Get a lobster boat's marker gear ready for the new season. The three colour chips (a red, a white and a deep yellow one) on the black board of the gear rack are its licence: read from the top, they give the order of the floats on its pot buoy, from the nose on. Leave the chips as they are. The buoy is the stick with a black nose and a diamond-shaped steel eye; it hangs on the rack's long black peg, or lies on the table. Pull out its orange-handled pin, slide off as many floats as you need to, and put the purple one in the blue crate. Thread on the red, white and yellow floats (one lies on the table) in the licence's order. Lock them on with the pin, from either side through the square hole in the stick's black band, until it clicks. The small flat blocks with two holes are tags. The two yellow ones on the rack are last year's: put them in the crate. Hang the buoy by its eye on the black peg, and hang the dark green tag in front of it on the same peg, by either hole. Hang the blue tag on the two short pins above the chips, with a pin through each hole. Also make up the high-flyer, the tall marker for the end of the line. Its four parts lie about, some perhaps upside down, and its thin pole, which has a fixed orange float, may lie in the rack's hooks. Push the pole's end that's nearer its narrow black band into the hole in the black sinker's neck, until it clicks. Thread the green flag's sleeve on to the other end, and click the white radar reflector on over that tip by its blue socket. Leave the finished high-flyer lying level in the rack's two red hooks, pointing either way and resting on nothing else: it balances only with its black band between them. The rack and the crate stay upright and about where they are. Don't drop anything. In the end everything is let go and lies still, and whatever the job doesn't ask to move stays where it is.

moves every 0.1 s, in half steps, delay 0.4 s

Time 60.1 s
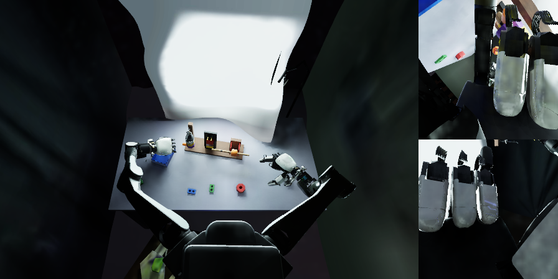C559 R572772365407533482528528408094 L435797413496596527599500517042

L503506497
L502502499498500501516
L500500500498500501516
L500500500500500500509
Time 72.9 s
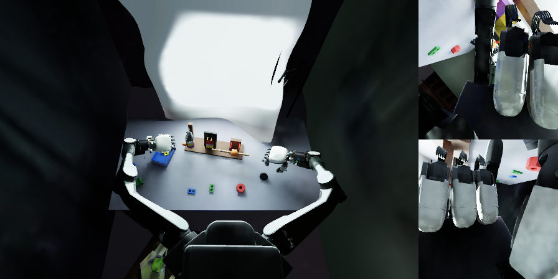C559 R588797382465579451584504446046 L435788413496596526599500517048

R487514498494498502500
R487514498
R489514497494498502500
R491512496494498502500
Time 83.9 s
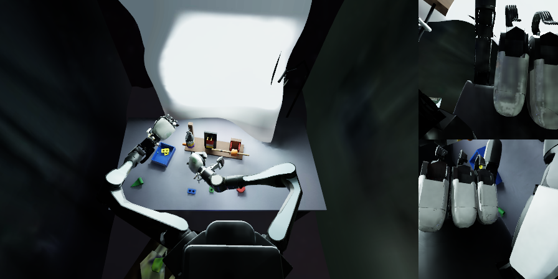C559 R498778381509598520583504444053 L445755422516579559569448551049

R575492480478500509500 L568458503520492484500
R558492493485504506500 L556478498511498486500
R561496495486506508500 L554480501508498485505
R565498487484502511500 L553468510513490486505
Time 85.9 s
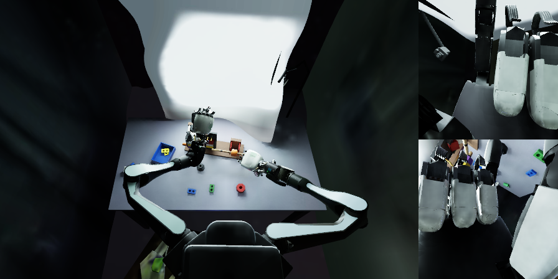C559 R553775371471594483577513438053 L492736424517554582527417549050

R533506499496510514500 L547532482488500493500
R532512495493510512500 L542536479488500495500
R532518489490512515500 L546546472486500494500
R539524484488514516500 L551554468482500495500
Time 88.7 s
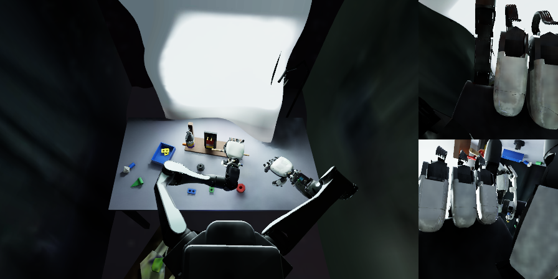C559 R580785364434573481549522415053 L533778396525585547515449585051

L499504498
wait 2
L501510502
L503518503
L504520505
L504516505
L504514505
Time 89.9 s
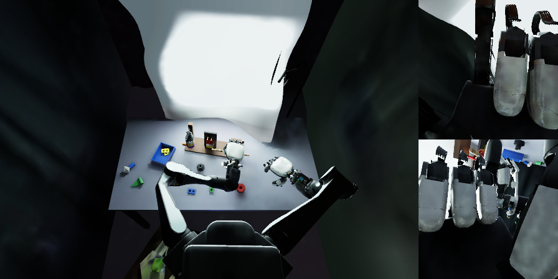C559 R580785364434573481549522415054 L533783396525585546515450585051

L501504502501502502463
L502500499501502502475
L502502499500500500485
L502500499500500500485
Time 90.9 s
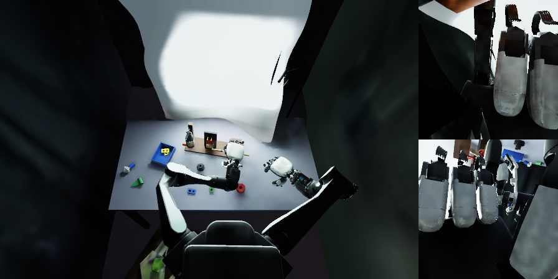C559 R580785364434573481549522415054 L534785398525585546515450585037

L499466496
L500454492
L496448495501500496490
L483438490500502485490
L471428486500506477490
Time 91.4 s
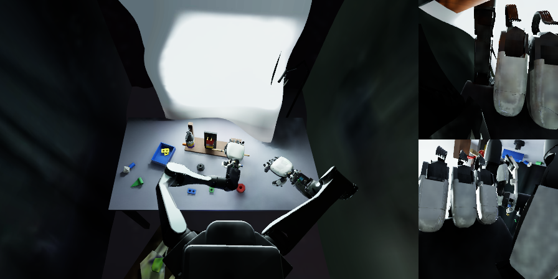C559 R580785364434573481549522415054 L534784397525586545516450585037

L448432478497506470490
L431440470494506466490
L420460467493502469490
L417474466493500469490
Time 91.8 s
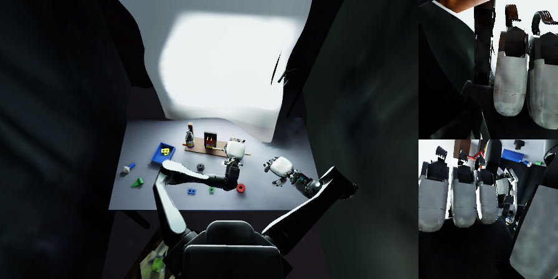C559 R580785364434573481549522415054 L534774394531585543516451586037

L439490478494498481490
L442494479494496481490
L444494473493498469490
L439498470492498467490
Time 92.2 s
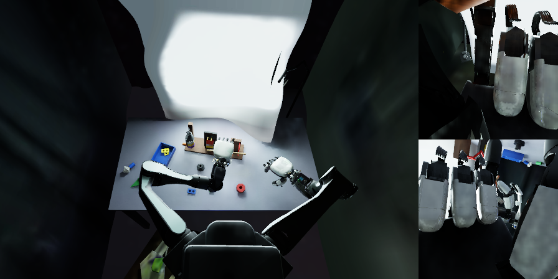C559 R580785364434573481549522415054 L524765387554576537507452588037

L437498477493496469490
L451494483493498469490
L461492486494500466490
L472492489494502466490
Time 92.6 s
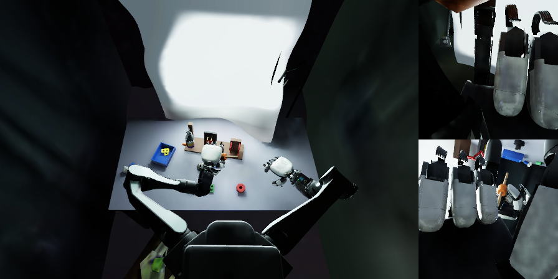C559 R580785364434573481549522415054 L515764381570565531498458591037

L477494492495504468490
L485494498496504472490
L487496504497504476490
L489498505498504480490
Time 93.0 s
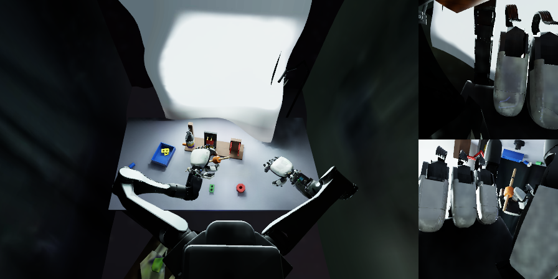C559 R580785364434573481549522415054 L508763376585545527488467594037

L491500505500502485490
L488500510496502478490
L487500514493504469490
L472512525491502469490
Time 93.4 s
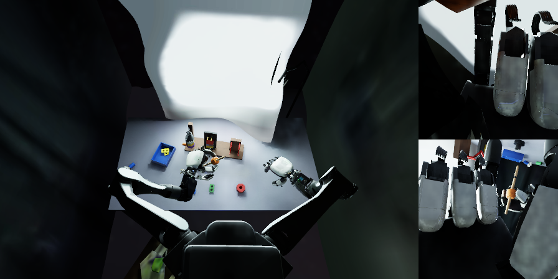C559 R580785364434573481549522415054 L507762375594526522485474596037

L463520531489500468490
L452526535490496474490
L451526533492496481490
L456522529494496487490
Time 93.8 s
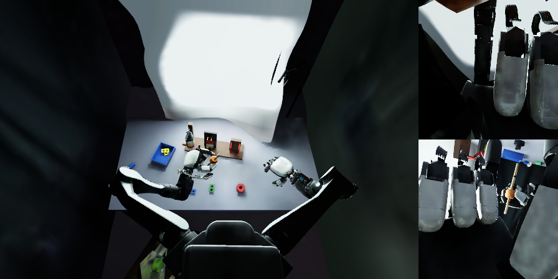C559 R580785364434573481549522415054 L505762376598508518483483597037

L473512520498498494490
L479510514501498496490
L479506512500498494490
L478508511499498496490
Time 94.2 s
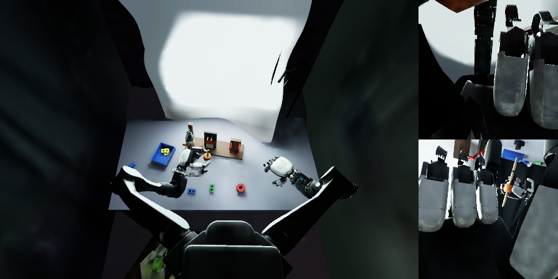C559 R580785364434573481549522415054 L496766382597490520479494598037

L481504512499496498490
L484504509499498498490
L486502508501498496490
L484504509501498496490
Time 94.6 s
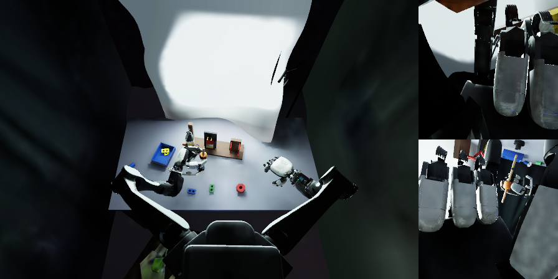C559 R580785364434573481549522415054 L492768384597486522478497597037

L486504508
L490502507499498498490
L495498504
hold
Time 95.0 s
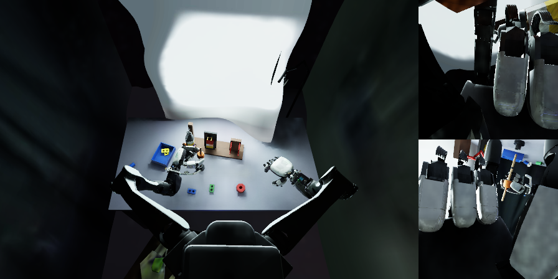C559 R580785364434573481549522415054 L489769386596485523477499597037

hold
hold
hold
L501506504
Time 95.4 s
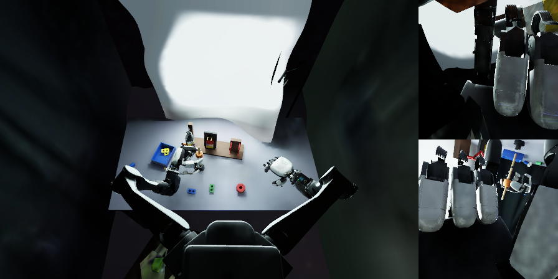C559 R580785364434573481549522415054 L487770387596484524476500597037

L502514508499500502490
L504516507
L503516503
L502514501
L502514501
L500516500
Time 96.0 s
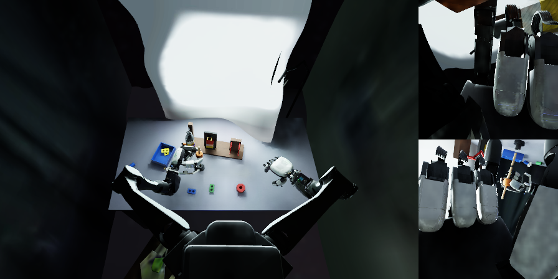C559 R580785364434573481549522415054 L487771387596484524476500597037

L500510500
L502506499
L502504499
L502504499
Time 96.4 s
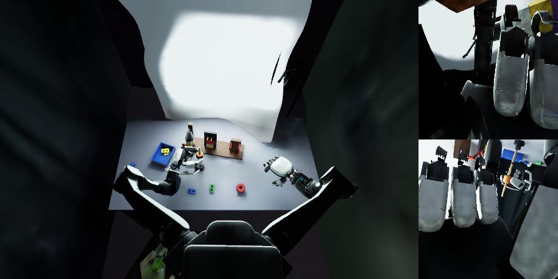C559 R580785364434573481549522415054 L488774388596484524476501597037

hold
hold
hold
hold
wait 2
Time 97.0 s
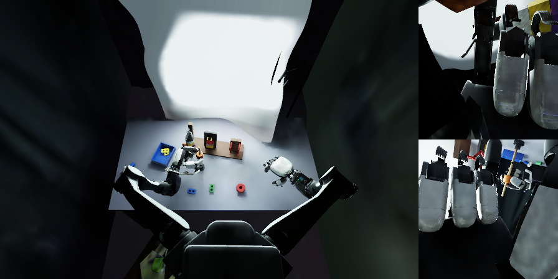C559 R580785364434573481549522415054 L488774388596484524476500597037

L498508501
L498518501
L500524500
L502526499
L502524499
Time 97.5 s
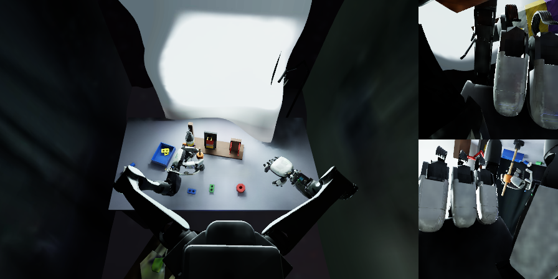C559 R580785364434573481549522415054 L488775388596484524476500597037

L501530498
L501528496
L499520496
L499514498
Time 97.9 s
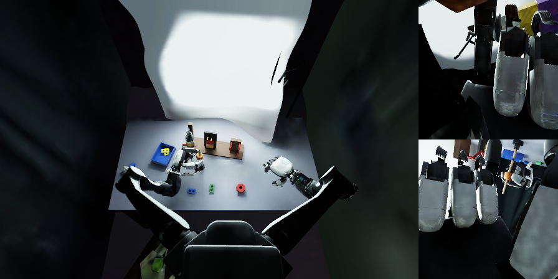C559 R580785364434573481549522415054 L488777388596483524476499597037

L499512498
L499500498
L499490496
L499480498
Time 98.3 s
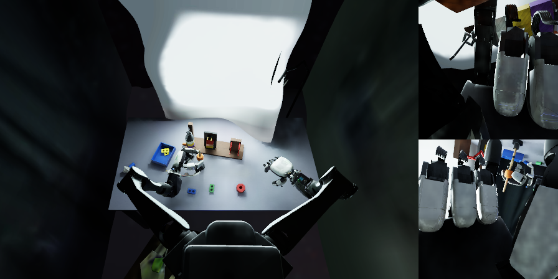C559 R580785364434573481549522415054 L488780388596482524476499597037

L500472500
L499464502
L499460502
L497466505
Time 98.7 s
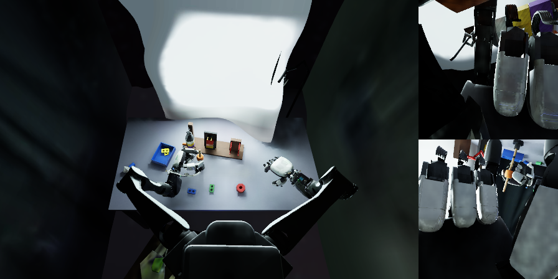C559 R580785364434573481549522415054 L488780388596484524476500597037

L498476507
L499484504
L501484504
L499484504
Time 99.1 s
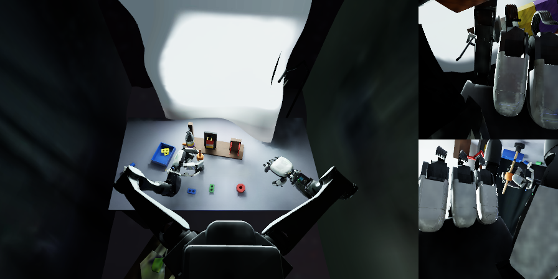C559 R580785364434573481549522415054 L488777387596487524476502597037

L499484504
L499488504
L499492502
hold
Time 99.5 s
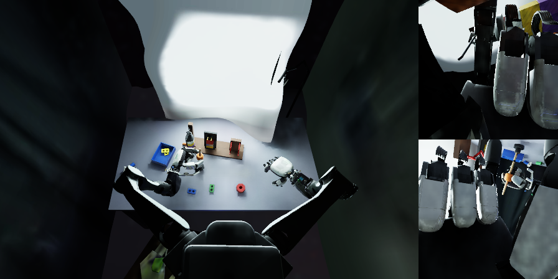C559 R580785364434573481549522415054 L488776387596486524476502597037

hold
hold
hold
hold
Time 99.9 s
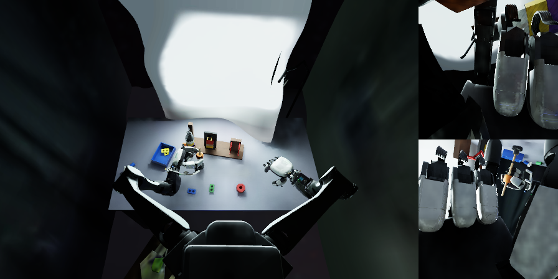C559 R580785364434573481549522415054 L488774388596485524476501597037

L502508499
L500514500
L501520498
L501520498
L503520497
L501520498
L499518498
L499512498
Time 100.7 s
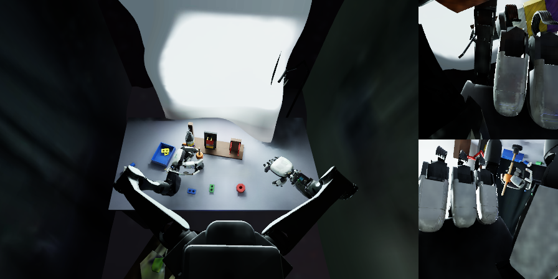C559 R580785364434573481549522415054 L487776388596485524476500597037

L501506498
L501502498502500499524
L501504498500500500524
L500504500500500500517
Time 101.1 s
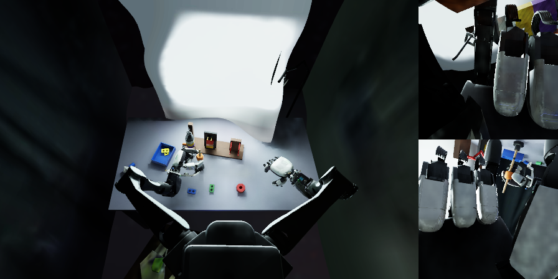C559 R580785364434573481549522415054 L488779388596485524476501597037

L500508500499500502510
L499506498499500502507
L501504498498500501506
L502504499498500501505
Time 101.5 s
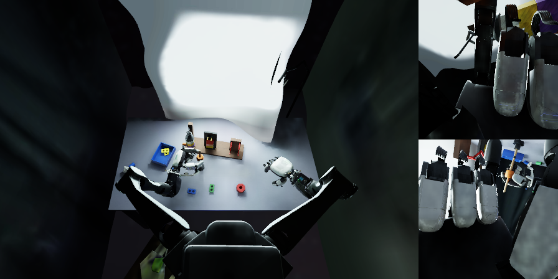C559 R580785364434573481549522415054 L487778388596484524476499597045

L500502500500500500505
hold
hold
hold
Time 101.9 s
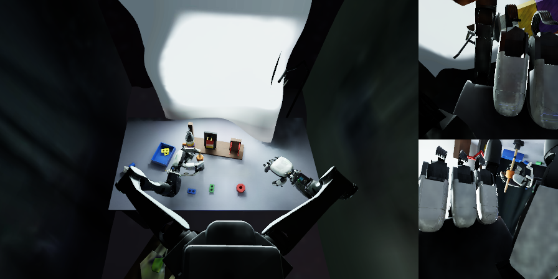C559 R580785364434573481549522415054 L487778388596484524476499597049

hold
L473504493
L448508486
L432510489504506513500
L429502498509510522500
L430496502513514530500
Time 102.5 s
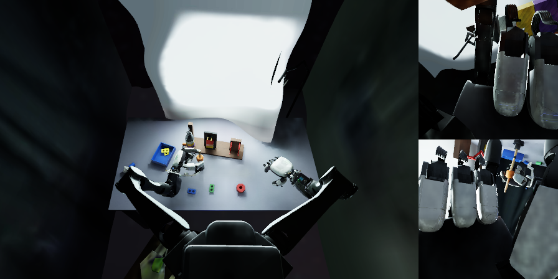C559 R580785364434573481549522415054 L487778387596483524476500597050

L432496501514518535500
L434498496513520536500
L434500496511520536500
L436504494509520537500
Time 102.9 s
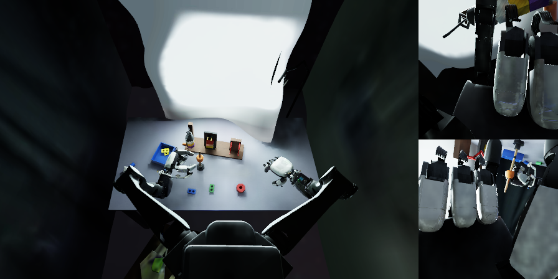C559 R580785364434573481549522415054 L476780385598491519481496598050

L437506491509522537500
L437508491509522537496
L437508491507522538500
L438506493506522536500
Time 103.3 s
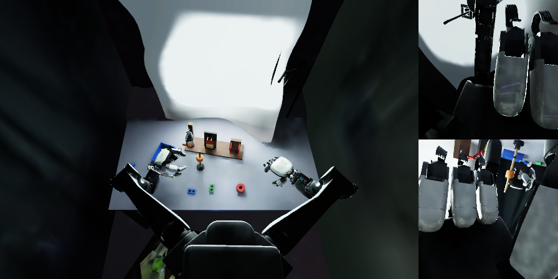C559 R580785364434573481549522415054 L464781383599513505497486599050

L436506494508524535500
L434506496508526535500
L435506498508526535500
L434506503508526533500
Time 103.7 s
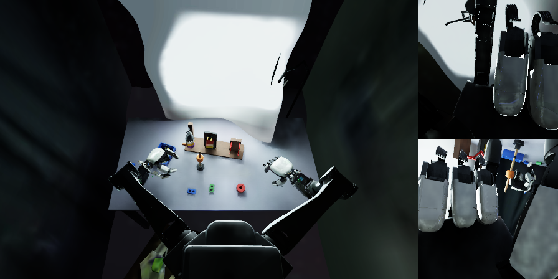C559 R580785364434573481549522415054 L453783381593536492515484598050

L435506504508526533500
L435508506509526533495
L437508506509526531495
L437514506509528531495
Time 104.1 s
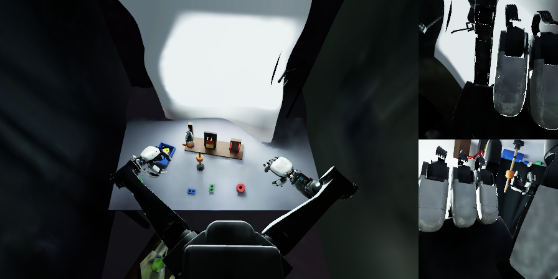C559 R580785364434573481549522415054 L441785380580556479535485592050

L437516506507528531500
L438522503507528531500
L440524501507528531500
L441528496505528530500
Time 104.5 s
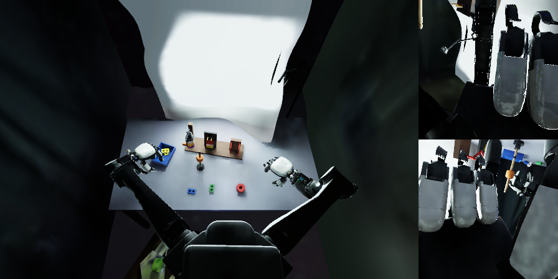C559 R580785364434573481549522415054 L429786381561573470554490584047

L440530495505528530500
L442532494503526526500
L452530491502522522500
L462526492501518518500
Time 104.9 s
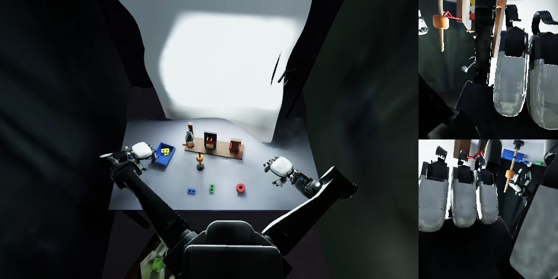C559 R580785364434573481549522415054 L417790381537586464570499572045

L479514494498510509500
L484512496500508508495
L482512497502510508495
L482512495500510508500
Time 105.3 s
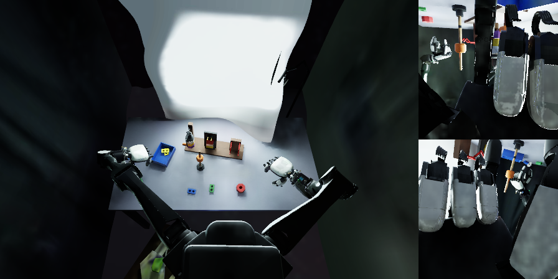C559 R580785364434573481549522415054 L407796380515591462580511559045

L484512494500508508500
L488510493500506506500
L488508495500506506500
L486508496500506506500
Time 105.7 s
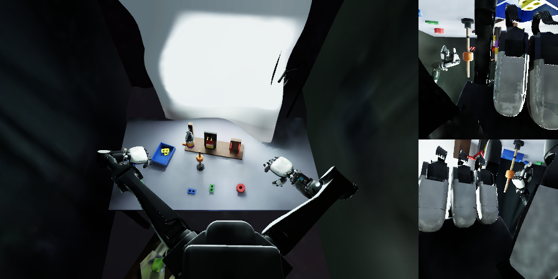C559 R580785364434573481549522415054 L403798380507592462583516554042

L487508498500506506500
L493506498
hold
hold
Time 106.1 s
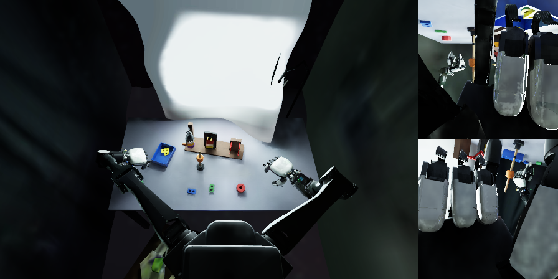C559 R580785364434573481549522415054 L400800379501592462584519550042

hold
L509508481
L516516462
L514512463
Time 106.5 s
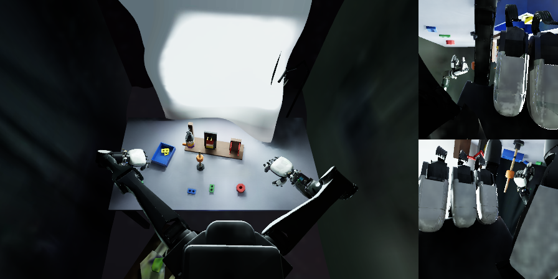C559 R580785364434573481549522415054 L399801378498592462585522548042

L512508469
L510506478
L510506476
L508506477
L504502486
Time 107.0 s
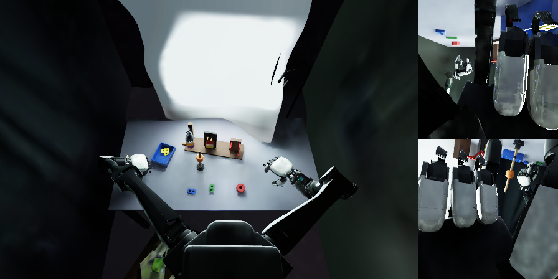C559 R580785364434573481549522415054 L402805372499592461585521547042

L502502491
L502504493
L504506491
L502504493
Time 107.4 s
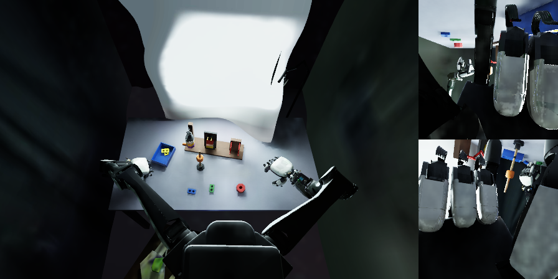C559 R580785364434573481549522415054 L404806368499592461585521548041

L500508494
L501512496
L501512496
L499512496498500499461
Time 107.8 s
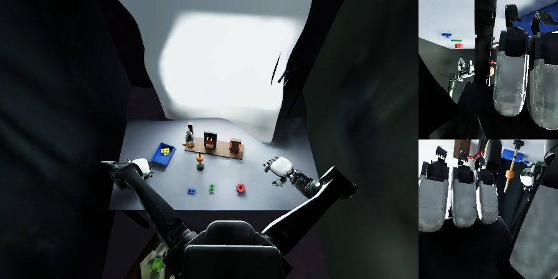C559 R580785364434573481549522415054 L404807367498593462585521548041

L498510494498498501461
L498508494500500500477
L501506496500500500489
L501506496498498501489
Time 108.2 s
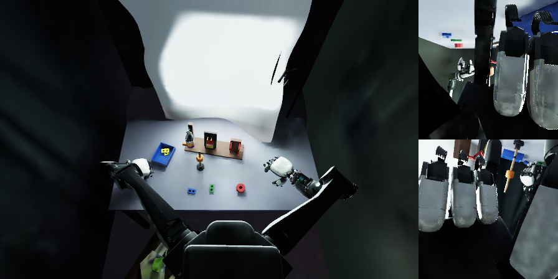C559 R580785364434573481549522415054 L404807367499593462585521548034

L501506498498498501489
L501506498
L499504498
L499504498
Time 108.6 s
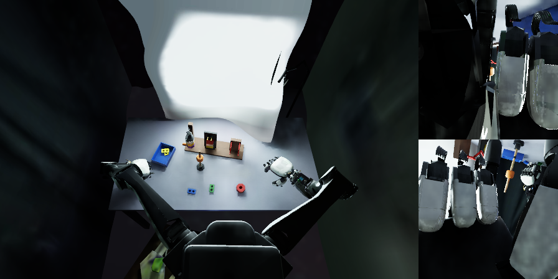C559 R580785364434573481549522415054 L404807367499592462585521548015

L499504498
L499504498
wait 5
L501478502502500499490
L504456505504502501490
L512444521511504501490
L519436544517508501490
L533426572530512502490
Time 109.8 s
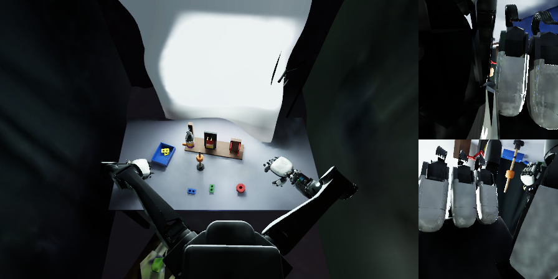C559 R580785364434573481549522415054 L404808366499592462585521548015

L544420581538516501490
L557418569539518499490
L560420555537520500490
L564428533532520497490
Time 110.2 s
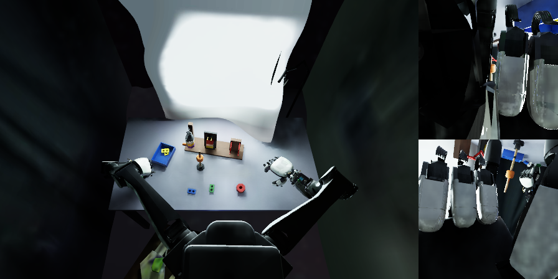C559 R580785364434573481549522415054 L407803369496595468586519547015

L564434521532520497490
L545450512522514498490
L549454504520514496490
L556454505524518497490
